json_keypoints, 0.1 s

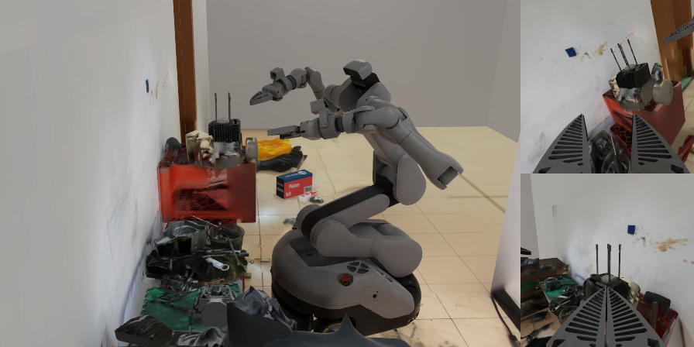R 361 -270 485, 87 45 -20, 47 -88 9, 0. L 406 131 448, 65 -71 -28, -76 -54 -37, 80. Camera 1066 1746 934, -32 -88 -34, -94 35 0
{"right": {"points": [256.6, -324.2, 509.5, 356.3, -261.3, 484.6, 365.8, -278.9, 486.3]}, "left": {"points": [328.8, 216.4, 481.6, 368.4, 103.9, 429.5, 444.3, 158.3, 466.6]}}

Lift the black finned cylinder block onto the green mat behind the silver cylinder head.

{"right": {"points": [269.9, -338.5, 498.8, 364.9, -267.6, 477.7, 375.5, -284.5, 478.5]}, "left": {"points": [357.7, 190.6, 475.2, 380.7, 75.4, 419.0, 460.9, 111.4, 469.2]}}
